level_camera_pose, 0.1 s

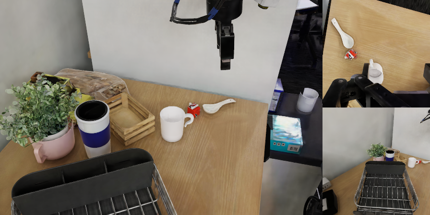R 147 430 692, 11 99 5, -3 5 -100, 82. Camera 736, 0 64 76, 100 0 0
R537608423511599505497505400082

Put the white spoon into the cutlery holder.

R534628439519598510516507401079
